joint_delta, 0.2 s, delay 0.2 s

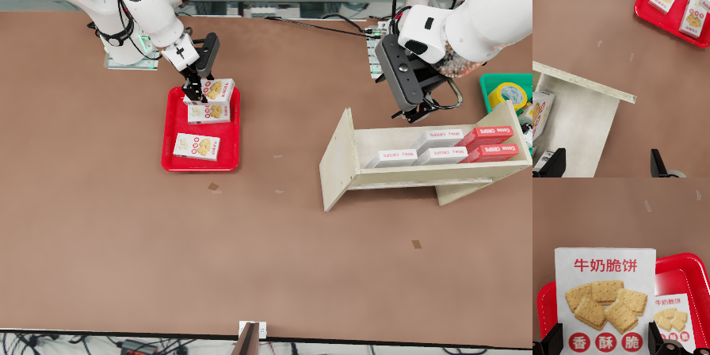R joints 19 -16 31 -152 32 152 -54, 303 -162 200, 10 30 -95, 98 -21 3, 75. L joints -10 3 -11 -88 -11 86 45, 489 273 464, -14 -18 -97, -90 -38 20, 80. Camera 866 21 1045, -32 0 -95, -2 100 1

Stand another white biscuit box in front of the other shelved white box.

R544466465475599542450499 L481534484536425483359499
